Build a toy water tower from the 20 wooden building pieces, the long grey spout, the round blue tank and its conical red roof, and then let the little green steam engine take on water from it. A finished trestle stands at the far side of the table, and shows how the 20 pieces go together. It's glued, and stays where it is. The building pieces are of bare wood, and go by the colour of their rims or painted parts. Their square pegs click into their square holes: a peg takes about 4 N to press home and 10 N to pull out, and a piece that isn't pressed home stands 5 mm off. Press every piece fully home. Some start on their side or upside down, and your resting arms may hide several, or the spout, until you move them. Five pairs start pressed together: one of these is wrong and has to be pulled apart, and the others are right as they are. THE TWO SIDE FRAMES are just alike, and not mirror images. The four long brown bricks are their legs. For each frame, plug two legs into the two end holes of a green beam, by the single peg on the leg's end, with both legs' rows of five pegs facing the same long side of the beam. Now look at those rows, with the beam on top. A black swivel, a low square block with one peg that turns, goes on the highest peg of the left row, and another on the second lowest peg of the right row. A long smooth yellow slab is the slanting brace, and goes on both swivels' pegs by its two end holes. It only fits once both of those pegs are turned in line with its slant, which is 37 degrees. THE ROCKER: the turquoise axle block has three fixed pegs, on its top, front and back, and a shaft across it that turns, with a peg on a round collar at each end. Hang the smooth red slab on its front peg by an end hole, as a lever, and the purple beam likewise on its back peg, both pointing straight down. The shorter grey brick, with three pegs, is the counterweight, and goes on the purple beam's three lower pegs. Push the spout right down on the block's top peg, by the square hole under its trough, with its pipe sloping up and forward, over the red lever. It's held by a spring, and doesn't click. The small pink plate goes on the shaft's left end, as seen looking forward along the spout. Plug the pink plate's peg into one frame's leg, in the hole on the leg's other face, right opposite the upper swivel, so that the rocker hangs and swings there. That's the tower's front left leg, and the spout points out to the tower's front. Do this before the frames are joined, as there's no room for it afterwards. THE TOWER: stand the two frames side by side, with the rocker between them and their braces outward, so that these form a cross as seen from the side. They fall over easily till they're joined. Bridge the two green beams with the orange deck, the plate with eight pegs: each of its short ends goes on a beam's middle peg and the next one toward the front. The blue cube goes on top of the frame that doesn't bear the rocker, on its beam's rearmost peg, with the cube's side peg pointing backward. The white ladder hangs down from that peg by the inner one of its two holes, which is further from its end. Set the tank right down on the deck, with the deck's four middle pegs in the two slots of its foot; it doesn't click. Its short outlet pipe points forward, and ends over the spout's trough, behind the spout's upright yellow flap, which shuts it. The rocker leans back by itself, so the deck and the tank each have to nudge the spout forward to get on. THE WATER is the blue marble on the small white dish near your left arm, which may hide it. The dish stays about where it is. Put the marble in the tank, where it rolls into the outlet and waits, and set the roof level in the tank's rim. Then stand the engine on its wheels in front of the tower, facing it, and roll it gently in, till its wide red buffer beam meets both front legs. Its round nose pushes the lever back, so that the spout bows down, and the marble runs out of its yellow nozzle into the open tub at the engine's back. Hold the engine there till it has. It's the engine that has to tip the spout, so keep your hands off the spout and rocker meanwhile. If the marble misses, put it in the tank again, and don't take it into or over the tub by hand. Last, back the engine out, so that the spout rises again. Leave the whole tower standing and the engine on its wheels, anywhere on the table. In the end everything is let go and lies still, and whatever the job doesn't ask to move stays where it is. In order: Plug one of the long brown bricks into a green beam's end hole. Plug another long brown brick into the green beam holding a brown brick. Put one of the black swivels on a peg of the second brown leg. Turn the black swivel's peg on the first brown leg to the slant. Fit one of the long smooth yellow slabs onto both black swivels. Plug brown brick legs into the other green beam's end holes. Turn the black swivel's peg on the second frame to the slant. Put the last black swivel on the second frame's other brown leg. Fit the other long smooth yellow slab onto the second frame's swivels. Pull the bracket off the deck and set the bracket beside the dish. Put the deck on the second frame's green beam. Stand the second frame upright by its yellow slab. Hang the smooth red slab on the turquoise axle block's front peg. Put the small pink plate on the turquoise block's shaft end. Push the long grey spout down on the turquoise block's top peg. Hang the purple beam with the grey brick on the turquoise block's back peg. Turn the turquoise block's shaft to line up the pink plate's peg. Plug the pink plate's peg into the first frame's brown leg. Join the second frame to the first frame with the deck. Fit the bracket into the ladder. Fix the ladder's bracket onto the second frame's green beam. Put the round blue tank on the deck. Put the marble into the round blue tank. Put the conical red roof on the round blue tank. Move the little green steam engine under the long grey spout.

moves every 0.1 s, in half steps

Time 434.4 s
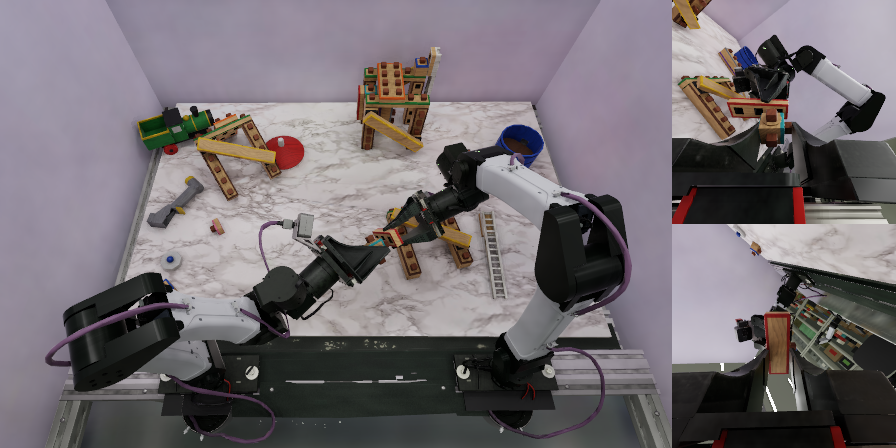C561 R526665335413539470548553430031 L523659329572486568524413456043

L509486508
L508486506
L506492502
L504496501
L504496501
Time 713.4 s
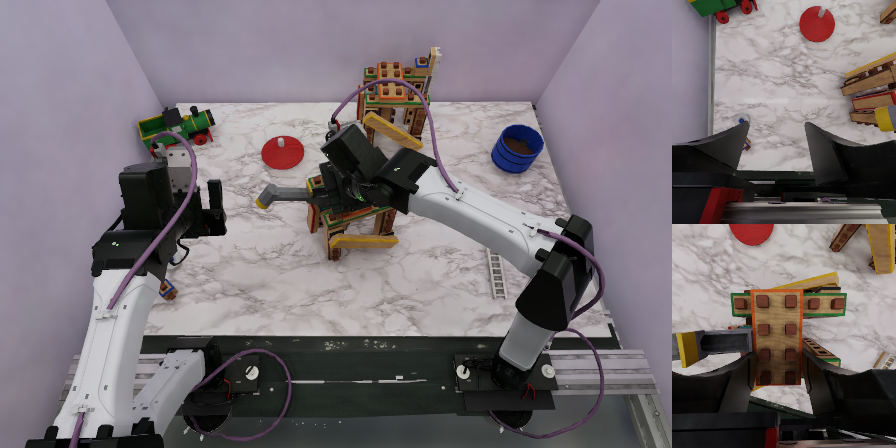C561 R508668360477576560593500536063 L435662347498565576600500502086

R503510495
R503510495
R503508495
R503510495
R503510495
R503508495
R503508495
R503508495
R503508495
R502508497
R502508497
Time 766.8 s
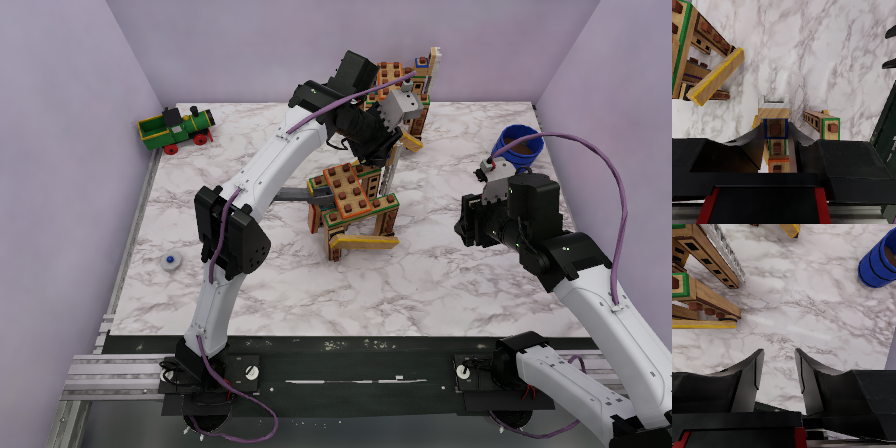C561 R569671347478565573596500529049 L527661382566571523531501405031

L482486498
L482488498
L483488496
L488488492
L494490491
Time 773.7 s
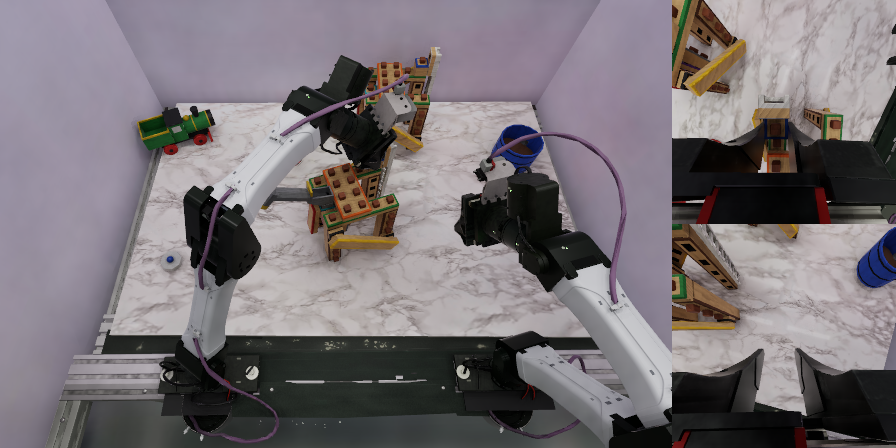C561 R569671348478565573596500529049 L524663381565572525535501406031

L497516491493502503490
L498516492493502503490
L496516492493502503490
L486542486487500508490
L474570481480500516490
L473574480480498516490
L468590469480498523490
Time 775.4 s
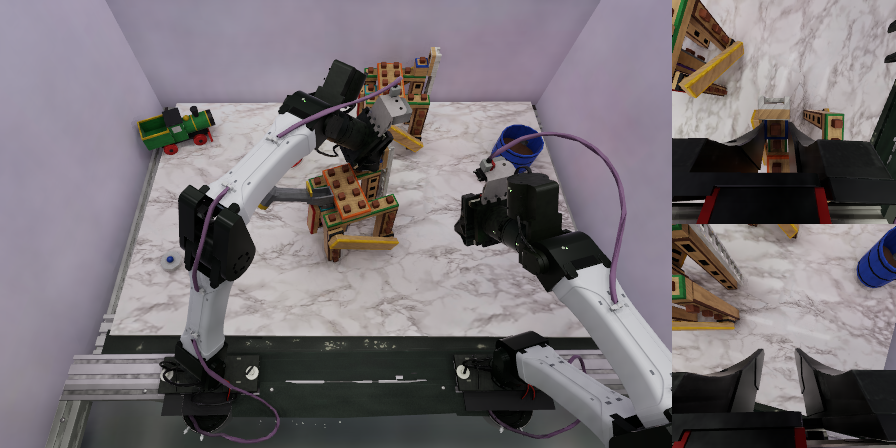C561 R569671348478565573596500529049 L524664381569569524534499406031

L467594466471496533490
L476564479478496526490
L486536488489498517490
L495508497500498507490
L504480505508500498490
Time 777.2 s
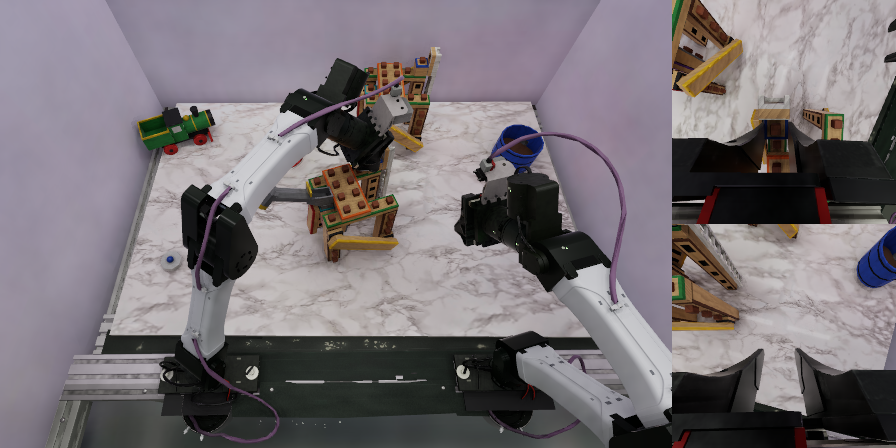C561 R569671348478565573596500529049 L524664381567570523534499406031

L499496502
L499496502
L498496503
L499496502
L499496502
L499496502
L499496502
L499496502
L499496502
L499496502
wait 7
L499498502500500500540
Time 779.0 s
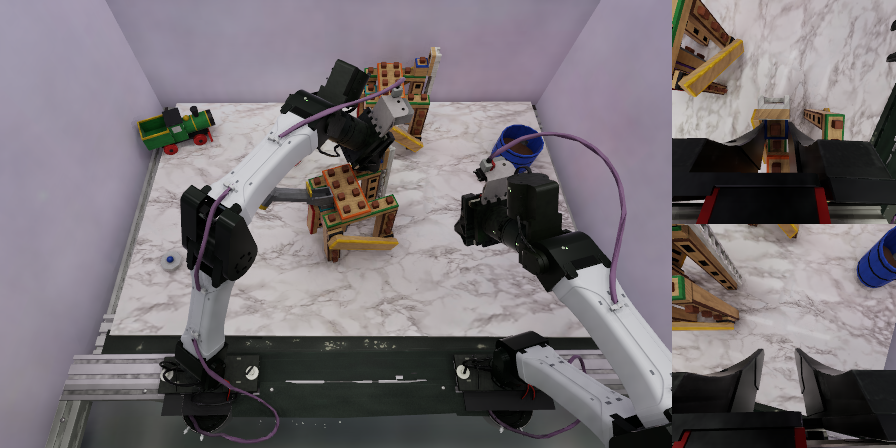C561 R569671348478565573596500529049 L524664381567571524534500406032

L499498502500500500540
L501496503500500500540
L509488508503502495515
L513484513507502493511
L513484513507502493507
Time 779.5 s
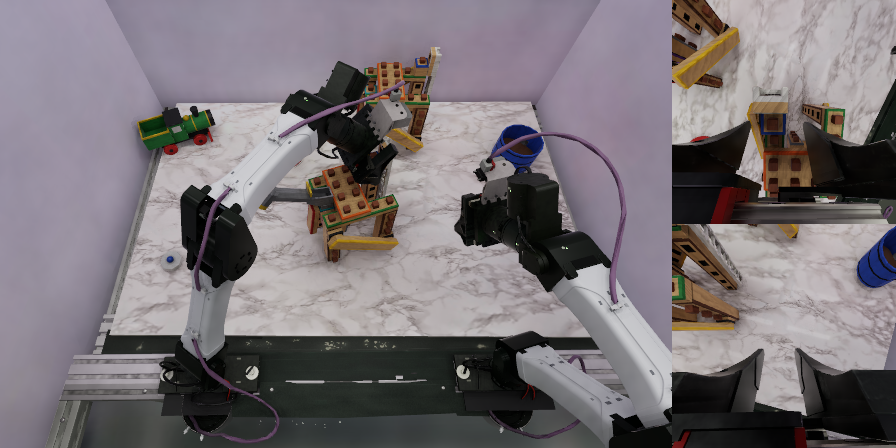C561 R569671348478565573596500529049 L522666379564574522535498406081

L513484513507502493500
L513484513507502493500
L514486512507502493500
L511490509504502493500
L507496504
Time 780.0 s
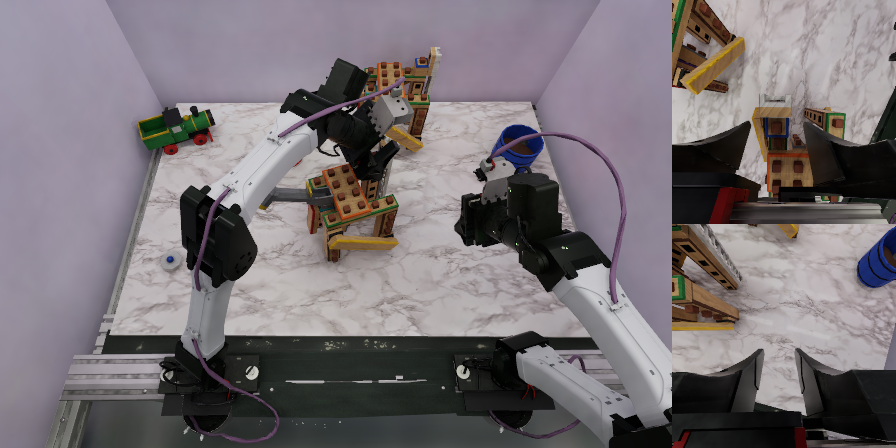C561 R569671348478565573596500529049 L523664381566571525535500406082

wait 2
L501504498
L499506497
L498506499
L498506499
L498506499
L498506499
L498506499
L498506499
L499506497
L498506499
L498506499
L498506499
L498506499
L498506499
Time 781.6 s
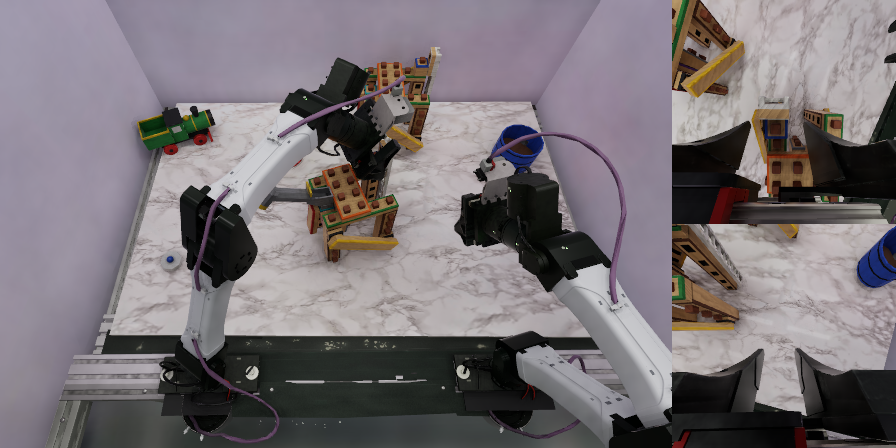C561 R569671348478565573596500529049 L524663381567570524534500406082

L498504499
hold
hold
hold
R512488522497516501482 L493490500
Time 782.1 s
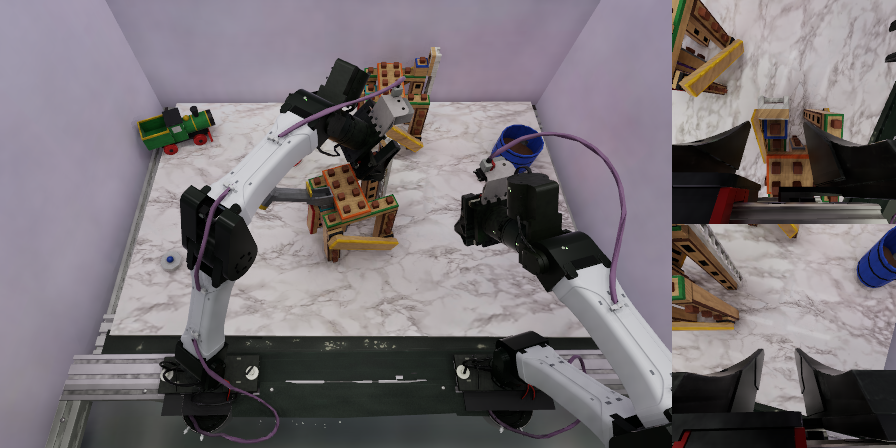C561 R569671348478565573596500529047 L524664381567570524534500406082

R524478543496530499482 L484478499
R537464563494544501486 L479468496
R548450575497552501500 L473458494
R557448574500556500500 L472448496
R559448570503558499500 L471444493502500497500
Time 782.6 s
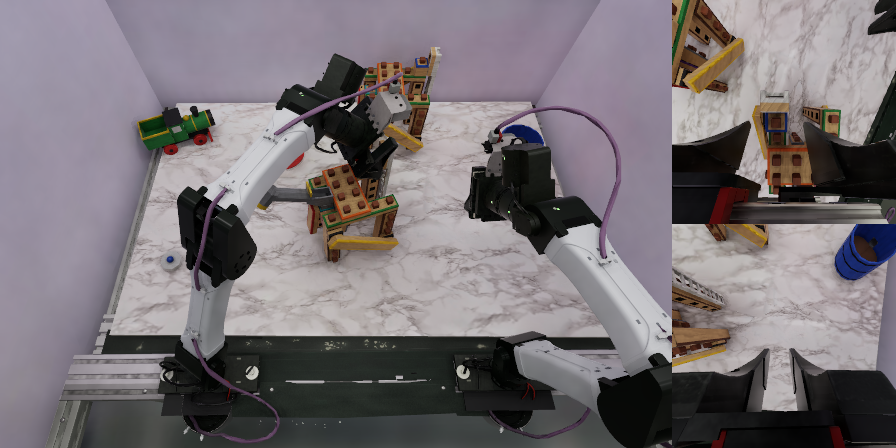C561 R574668358493569572600501509031 L522661380566571523534499406082

R560456569501558498500 L473442490505500496500
R563462568501558498500 L474442485505500496500
R566466568502558497500 L475430483508500496500
R568468567504560498500 L473418482512500493500
R569474565505560496500 L475408483516500491500
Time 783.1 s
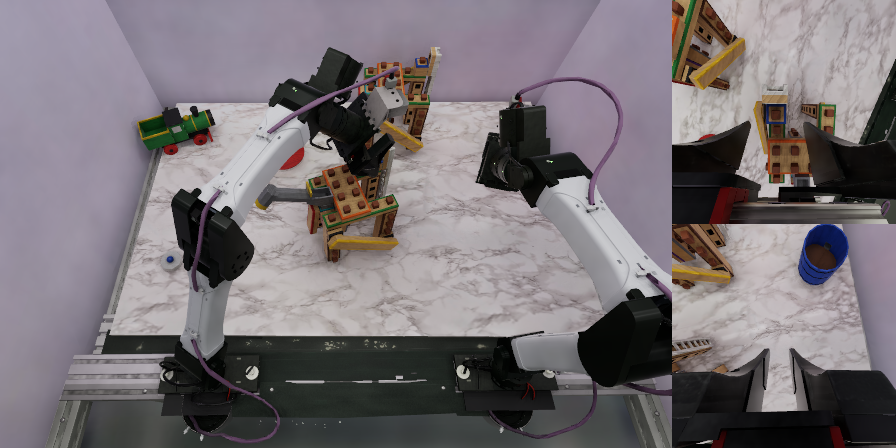C561 R584664374519570569597499474031 L520657379567571524534499406082

R572480565506560494500 L475404483517500489500
R575490564507560493500 L475406483518500488500
R578496564508560491500 L476410482517500489500
R580504560511560491500 L475414483516500491500
R581508559512558489500 L473420482514500493500
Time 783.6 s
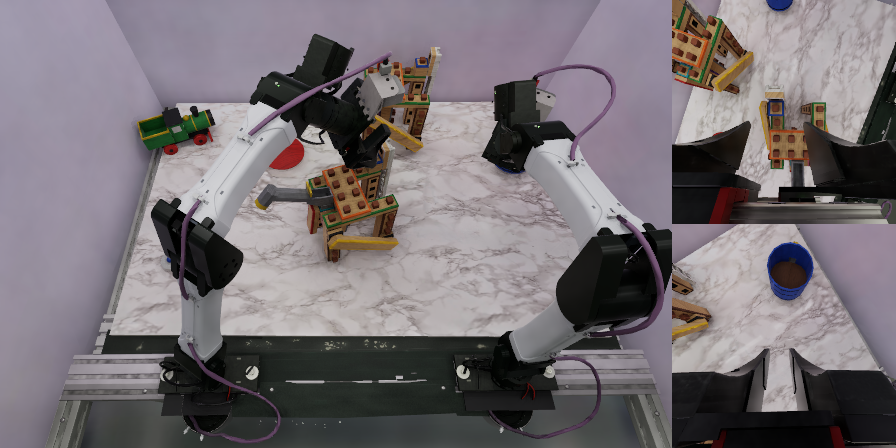C561 R595668387542568560584496445031 L518646377570565528534504406082

R563498539511546491500 L476436486512500493500
R563498542515544488500 L478460493507500497500
R566498546518546488500 L482480498500500500500
R557492540517540489500 L486488500
R567502544518542488500 L489500502496500502500
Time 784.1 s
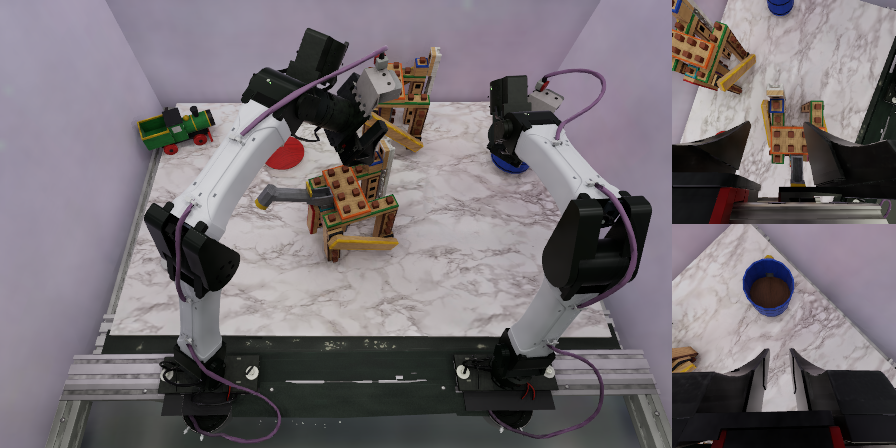C561 R604674395557565550569494428031 L516643376571564529534505406082

R569506544519544486500 L494518508492500504500
R560496540519538486500 L494524508491500506500
R566502541520540484500 L495530511491500506500
R564504533518540483500 L493526507491500506500
R563498535521538483500 L491516506495500504500
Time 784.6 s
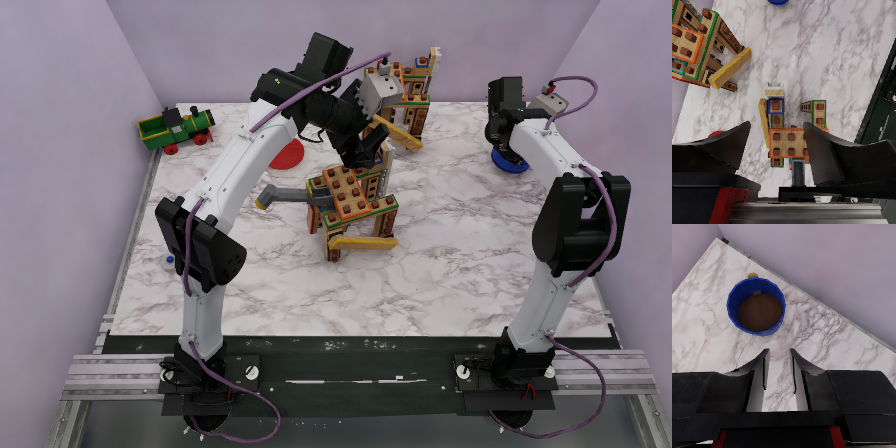C561 R613681401569560540553495416031 L517648377569568526534502406082

R561500528518532483500 L491514506495500504500
R553498521514524486500 L491510506
R546490518513518487500 L491510506
R541486518512514489500 L491510506496500502500
R535484516511512491500 L491510506
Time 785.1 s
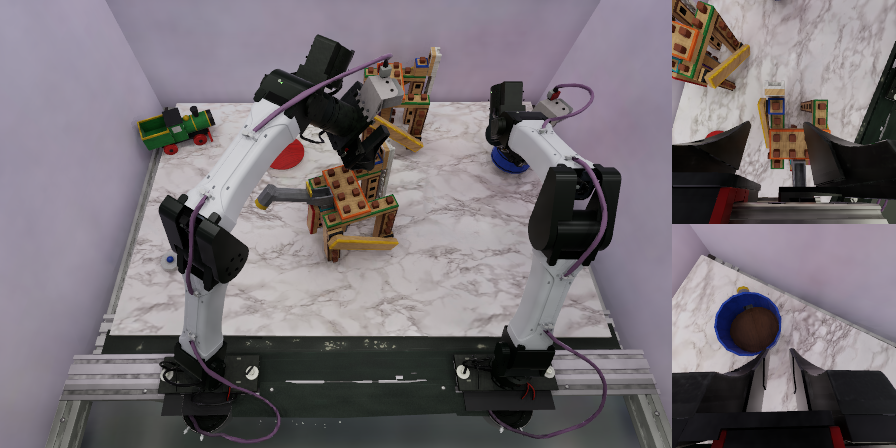C561 R620686404575556536545496411031 L517650378568569525534501406082

R532484517511512491500 L492510504
R532488514508510491500 L492508504
R530488513508510491500 L492508504496500502500
R530488513507510490500 L492508504
R527486510507510490500 L492508504
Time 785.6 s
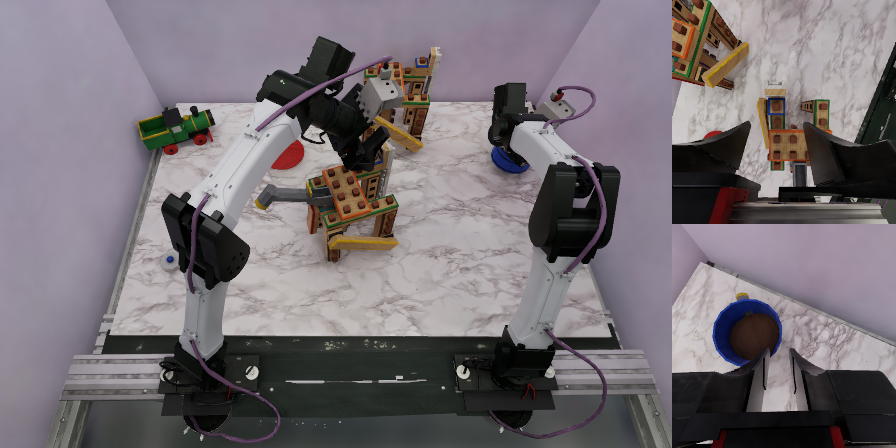C561 R622687406576555535543498410031 L517651378568569524534500406082

R522484507504508491500 L492504504
R518478505506508492500 L492498502
R517476504506508492500 L492496502
R517476504506508492500 L491496503
R517476504504508491500 L493496503
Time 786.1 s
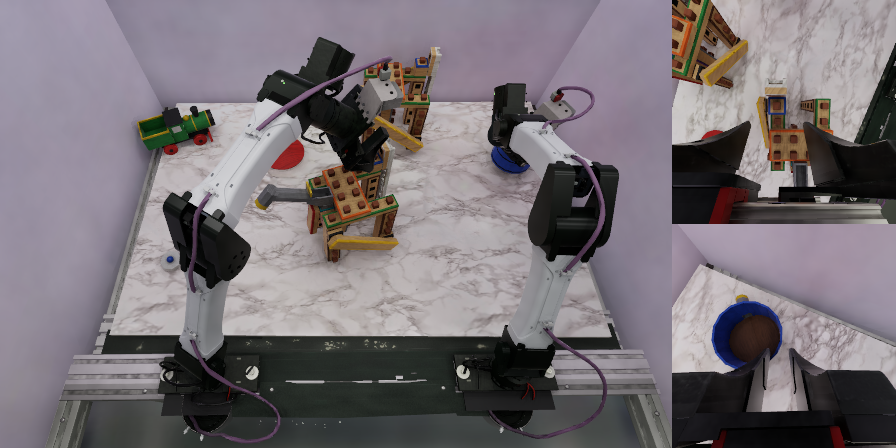C561 R623687406577553535542498409031 L517652378567570524534499406082

R515480503503506492500 L494496501
R512488501501504496500
R506498494
R503502495
R499504497
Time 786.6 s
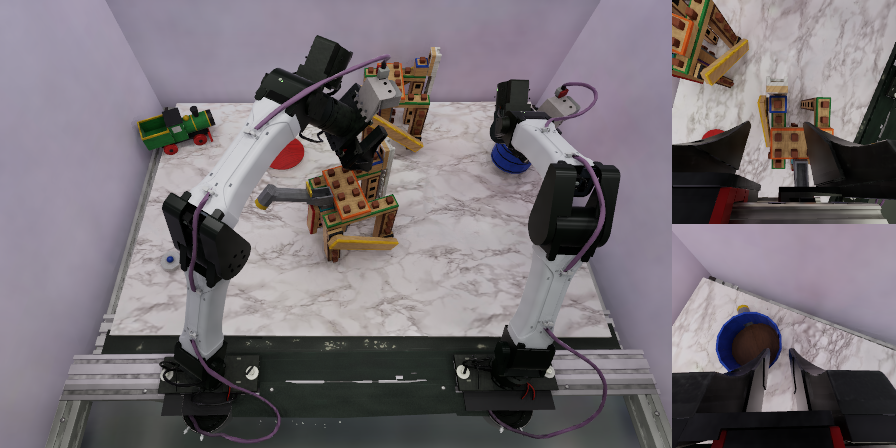C561 R625685407580550534540499408031 L516652378567570523534499406082

R497504498
R497504498
R497504498
R497502498
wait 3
R512512508
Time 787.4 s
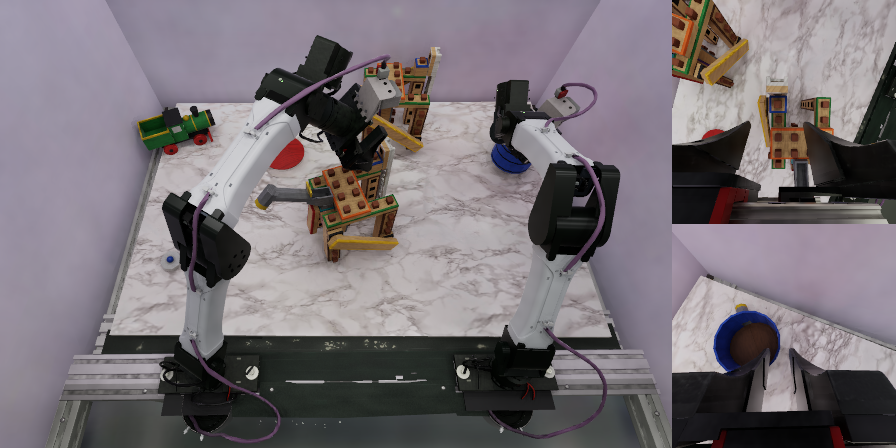C561 R625685407580551533539498408031 L516652378567570523534499406082

R522520514
R522520514
R526520519
R521514523506496502500
R516510527508496503500
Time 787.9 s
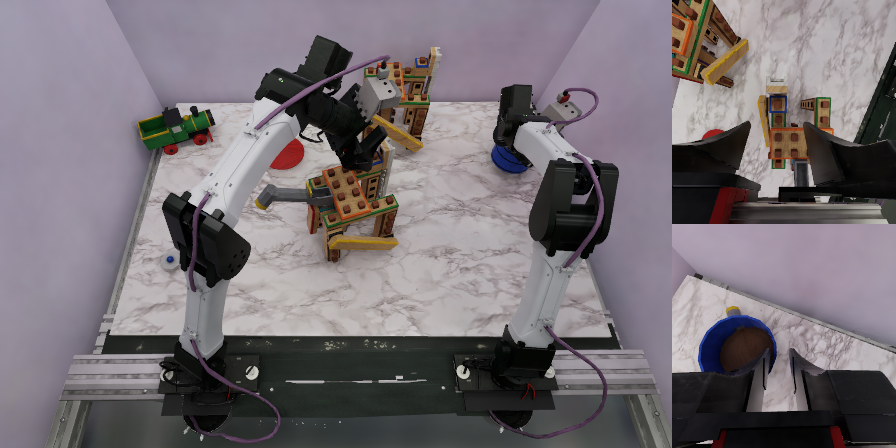C561 R630690407581551530538496407031 L516652378567570523534499406082

R511508524506494502500
R509508523506494502500
R509506523506494502500
R510508521505494503500
R514512519505496503500
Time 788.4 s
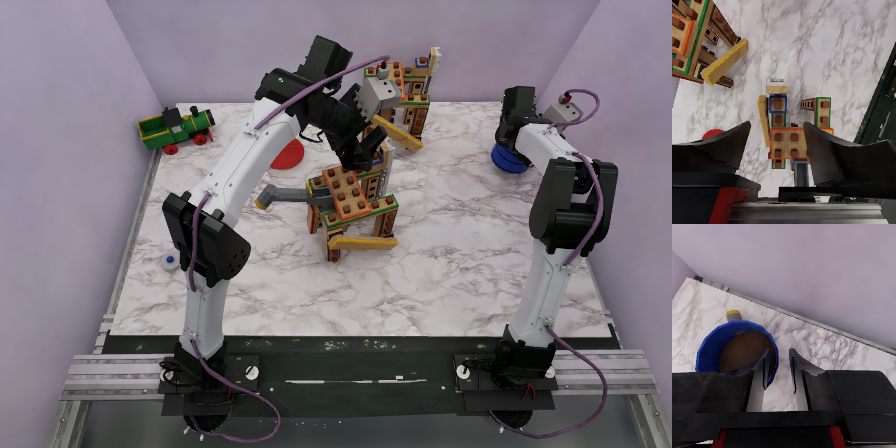C561 R631691408580551531538497408031 L516652378567570523534499406082

R512512518503496502500
R507504519506496502500
R502498518506494502500
R499494519506494502500
R498494518506494502500
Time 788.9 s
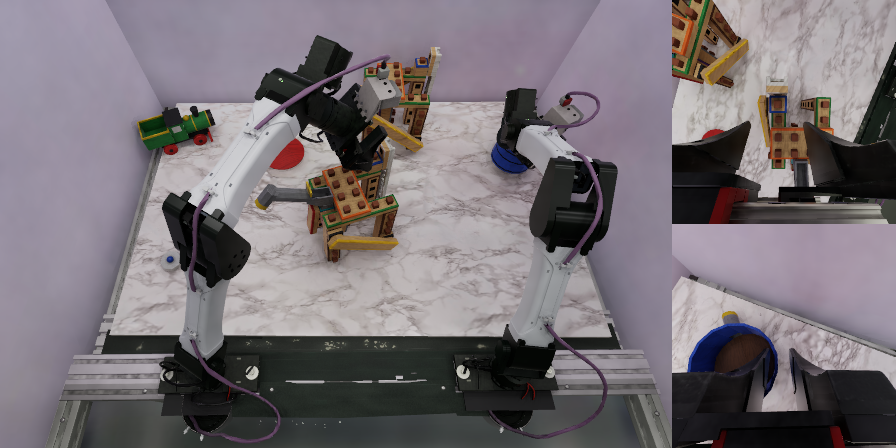C561 R633694409580551531538496407031 L516652378567570523534499406082

R499494516506494502500
R499494516506496502500
R498496513505496503500
R500498507
R499498504
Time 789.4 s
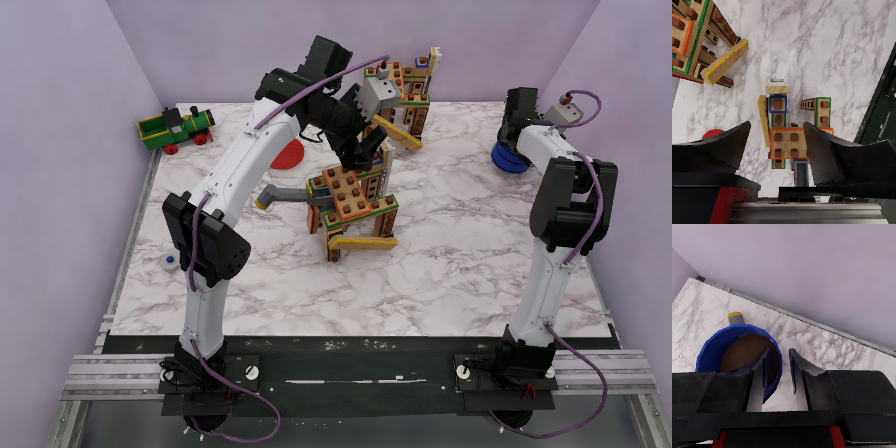C561 R633693411579551533540499408031 L516652378567570523534499406082

hold
hold
R500498500500500500469
R500498500500500500469
R500498500500500500480
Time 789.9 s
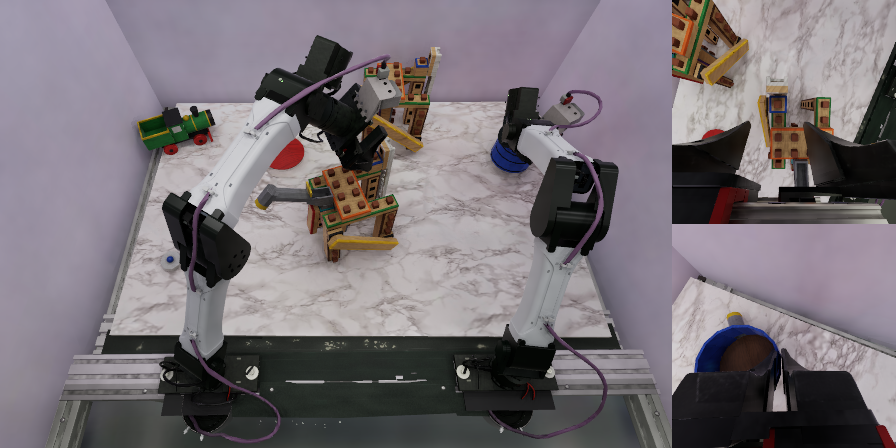C561 R633693411579552534540499408008 L516652378567570523534499406082

R501498498501500498493
R501498498499502497493
R501498498499500497493
hold
hold
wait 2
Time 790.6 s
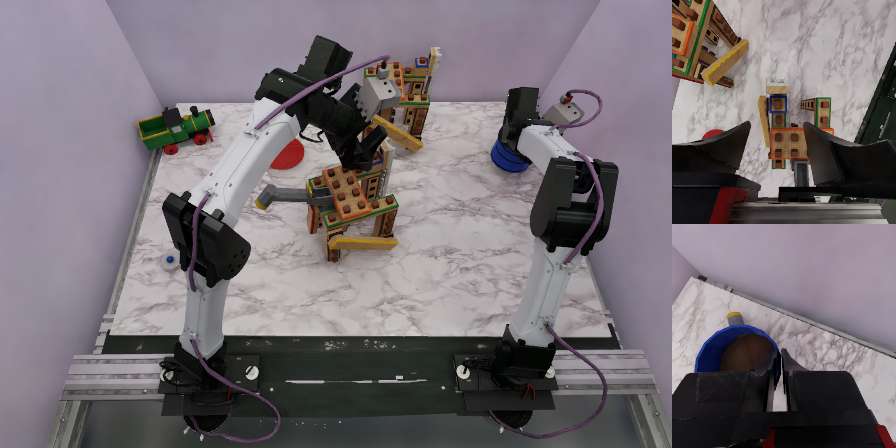C561 R633693411579551534541499409008 L516652378567570523534499406082

L484478492503500499500
R501500498 L468454483507500497500
R500500500 L453434476508500496500
L435420464511500495500
L426414456511500495500
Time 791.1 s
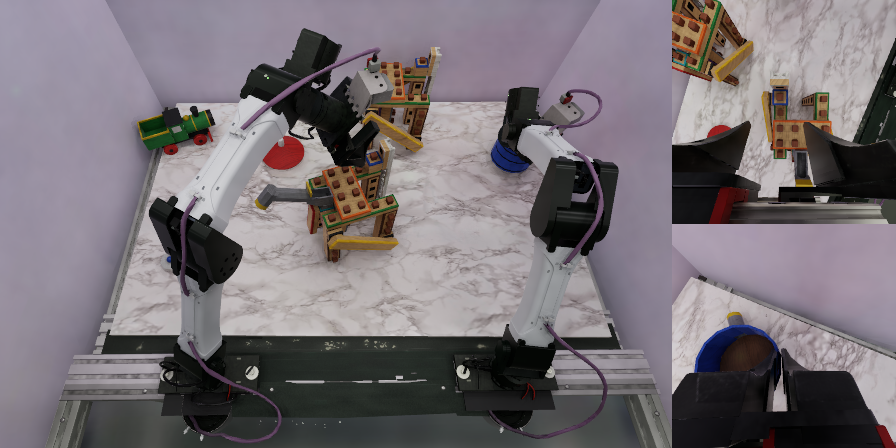C561 R633693411579551534541498409008 L511645377568568527535502406082

L422420448509502497500
L442446457
R500478500 L437474454496504502500
R500456500 L432500447489504505500
R498434499 L416510439486502507500
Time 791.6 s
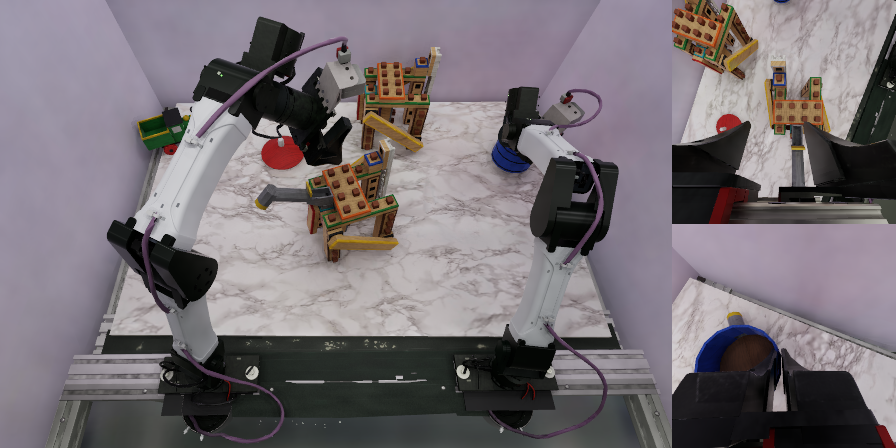C561 R633693411579551534540498408008 L501637371569566529535505406082

R500434500 L433502449491502506500
R499414494506500502493 L452494456493504503500
R497400486507500500493 L468500462493506503500
R496378481509500501493 L468516465488504504500
R496352481516500501493 L471518471488502504500
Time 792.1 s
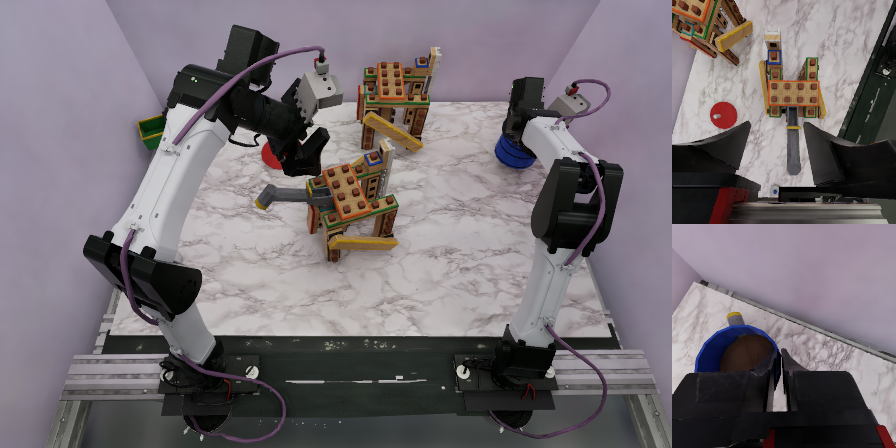C561 R633685410579551533540496408008 L491639365567569526535501406082

R496338478520498499493 L479508477492502502500
R494342472520498499493 L489496481
R496378473514498500493 L491492482
R486388474511494502493 L491492482
R477392473507490504493 L491494482
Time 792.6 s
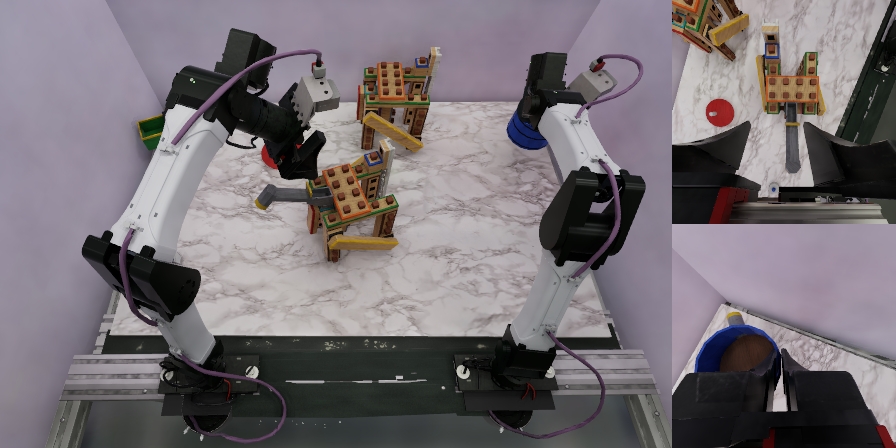C561 R633666407580548537540504409008 L490639364567570524534500406082

R467384471505484503493 L493494486
R468392476507484504493 L495496489
R449394483504472508493 L498500496
R427402490501462510493
R427424495498462511493
